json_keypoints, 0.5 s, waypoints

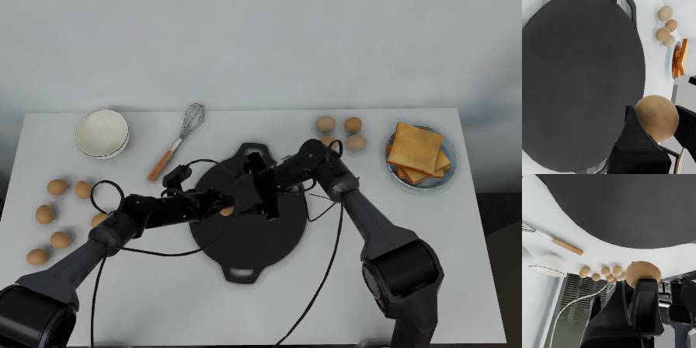R 344 3 139, -10 71 -69, -95 -28 -14, 64. L 338 44 112, 29 -69 -66, 9 -67 74, 41. Camera 67 -48 985, 36 1 -93, -2 -100 -1
{"right": {"points": [356.8, -82.9, 222.3, 384.2, 14.1, 144.9, 304.6, -8.9, 133.1]}, "left": {"points": [303.5, 127.7, 191.6, 340.5, 24.2, 134.7, 335.0, 64.8, 89.7]}}

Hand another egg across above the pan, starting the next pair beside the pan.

{"right": {"points": [357.7, -79.5, 224.0, 384.2, 18.7, 148.1, 305.4, -3.9, 136.5]}, "left": {"points": [305.6, 122.4, 196.0, 343.0, 19.4, 139.5, 339.4, 56.4, 97.5]}}
